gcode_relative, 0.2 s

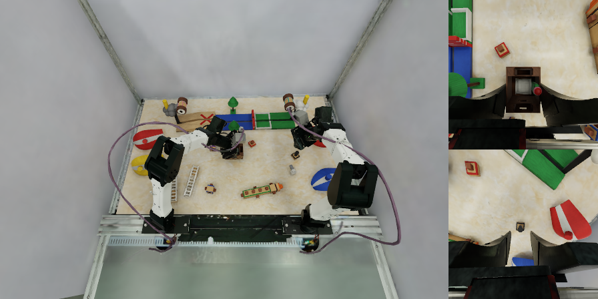R 357 -305 120, 48 28 -83, 54 -84 3, 44. L 355 -4 49, 4 -76 -65, -100 -3 -3, 66. Camera -156 12 972, 49 4 -87, 1 -100 -4

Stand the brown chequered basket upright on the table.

T1 G91 G1 X-0.3 Y-0.1 Z-6.0 A0.3 B0.0 C0.0 S43.0
T2 G91 G1 X-1.0 Y-0.2 Z-0.6 A0.1 B0.3 C0.1 S25.2
